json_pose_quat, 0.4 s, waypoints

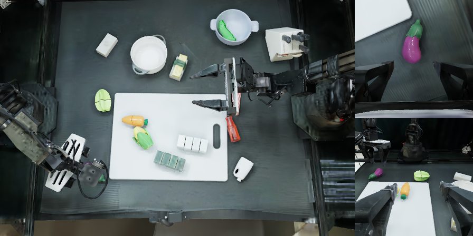R 16 -59 188, -1 100 -4, 100 1 1, 61. L -170 274 66, -7 -13 -99, -91 41 1, 61. Camera -281 -12 1048, 25 0 -97, -2 -100 -1
{"right": {"position": [0.016, -0.059, 0.188], "rotation": [0.490, -0.506, -0.515, -0.489], "gripper": 0.061}, "left": {"position": [-0.170, 0.274, 0.066], "rotation": [0.064, 0.540, -0.839, 0.038], "gripper": 0.061}}

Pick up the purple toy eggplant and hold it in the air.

{"right": {"position": [0.016, -0.059, 0.189], "rotation": [0.491, -0.505, -0.515, -0.489]}, "left": {"position": [-0.173, 0.265, 0.021], "rotation": [0.064, 0.563, -0.823, 0.035]}}
